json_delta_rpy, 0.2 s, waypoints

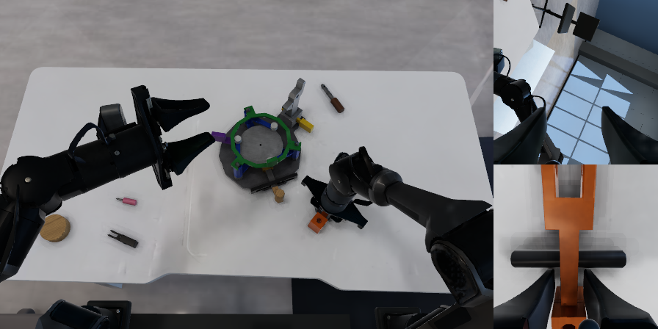R 248 -161 24, -3 3 -100, -63 -77 0, 25. L 260 77 397, 52 -83 -20, 43 6 90, 49. Camera 2 1 852, 40 2 -92, 2 -100 -1

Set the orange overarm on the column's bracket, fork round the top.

{"right": {"position": {"x": -0.3, "y": 0.6, "z": 2.6}, "rotation": {"roll": 0.0, "pitch": 0.1, "yaw": 0.0}, "grip": 0.00}, "left": {"position": {"x": -0.2, "y": 0.1, "z": 0.1}, "rotation": {"roll": -0.1, "pitch": 0.0, "yaw": 0.0}, "grip": 0.50}}
